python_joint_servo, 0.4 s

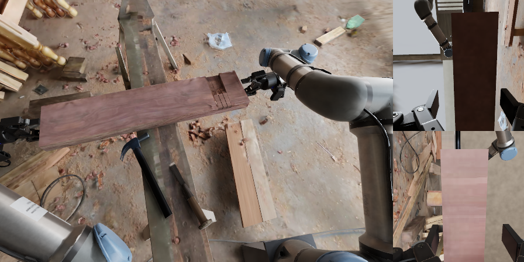R joints -99 -161 -47 -152 161 89, 675 -294 30, -17 99 0, -1 0 100, 73. L joints -39 -153 -64 -142 45 -91, 570 488 27, 10 -100 0, 0 0 -100, 72. Camera 148 24 699, 44 -12 -89, -15 -99 6
right.servo_j([-1.730, -2.814, -0.817, -2.646, 2.809, 1.558])
right.gripper.move(0.073)
left.servo_j([-0.689, -2.678, -1.124, -2.485, 0.786, -1.587])
left.gripper.move(0.072)

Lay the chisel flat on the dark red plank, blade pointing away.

right.servo_j([-1.742, -2.853, -0.643, -2.661, 2.640, 1.428])
right.gripper.move(0.072)
left.servo_j([-0.706, -2.614, -1.017, -2.526, 0.983, -1.512])
